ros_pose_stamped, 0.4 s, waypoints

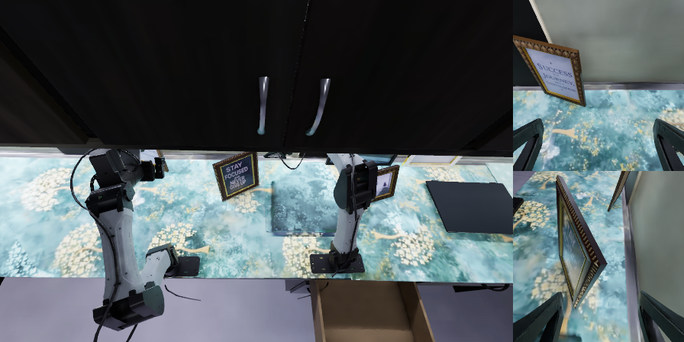R 386 -48 415, -1 84 -54, 99 7 10, 69. L 276 351 496, 84 -1 -54, -2 -100 -1, 98. Camera -158 13 1112, 53 -3 -85, -2 -100 2
right_pose: {position: {x: 0.3863, y: -0.0479, z: 0.4149}, orientation: {x: -0.579, y: -0.658, z: -0.357, w: 0.323}}
right_gripper: {position: 0.0692}
left_pose: {position: {x: 0.2762, y: 0.3513, z: 0.4957}, orientation: {x: -0.876, y: 0.012, z: -0.481, w: 0.000}}
left_gripper: {position: 0.0982}

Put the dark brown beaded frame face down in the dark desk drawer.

right_pose: {position: {x: 0.3700, y: -0.0636, z: 0.3873}, orientation: {x: -0.685, y: -0.594, z: -0.253, w: 0.339}}
right_gripper: {position: 0.0702}
left_pose: {position: {x: 0.2763, y: 0.3513, z: 0.4959}, orientation: {x: -0.876, y: 0.012, z: -0.482, w: 0.000}}
